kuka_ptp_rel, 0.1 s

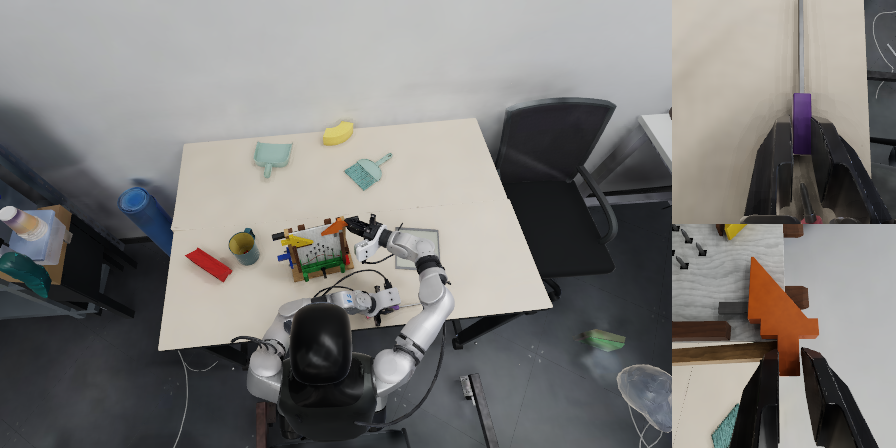R joints -103 -61 111 37 24 -53 -7, 404 -62 220, 52 84 -17, 25 4 97, 14. L joints -72 0 -63 16 -48 53 -4, 218 -193 14, 10 -69 -72, -99 -14 0, 12. Camera -85 -32 1110, 48 0 -88, -3 -100 -2

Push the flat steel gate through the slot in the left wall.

R: PTP_REL {A1 0.02, A2 0.00, A3 -0.01, A4 0.05, A5 0.04, A6 -0.04, A7 0.03}
R: GRIP(0.0)
L: GRIP(0.0)
